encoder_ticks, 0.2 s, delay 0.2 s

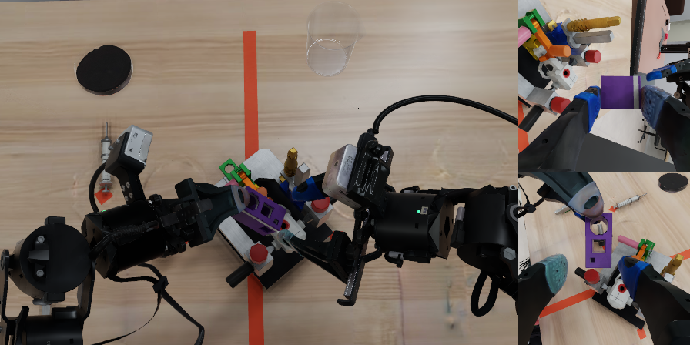R joints 25 55 -43 104 64 34 -32, 270 -42 227, 22 84 -49, 92 -35 -18, 44. L joints -5 -12 4 106 -70 19 70, 290 15 215, 37 -79 -48, -2 -53 85, 32. Camera 129 -4 816, 30 -1 -95, -4 -100 0
2334,2675,1559,3231,2776,2439,1684,44,1994,1910,2099,3259,1254,2268,2850,32

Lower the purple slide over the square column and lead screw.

2363,2692,1519,3231,2780,2429,1708,44,1989,1915,2107,3257,1245,2266,2853,0
